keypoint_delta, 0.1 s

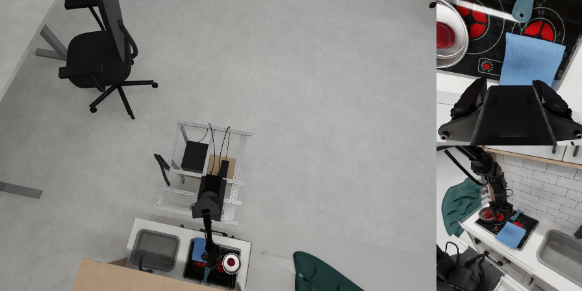R -34 1273 -131, -7 100 6, -100 -7 -5, 52. Camera 1434, 0 94 33, 100 0 0

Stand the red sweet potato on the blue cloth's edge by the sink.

R529508490507498502507502492
